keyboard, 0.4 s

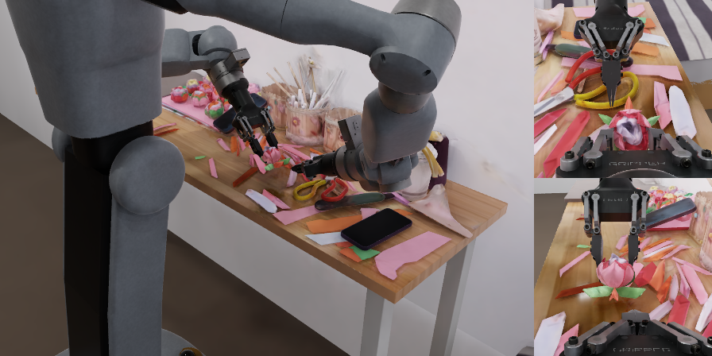R 59 617 1133, -54 45 71, 80 0 60, 0. L 8 604 1165, 45 66 -60, -80 0 -60, 35. Camera 662, 0 49 87, 100 0 0

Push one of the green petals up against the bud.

R> a6 f5 w19 L> x3
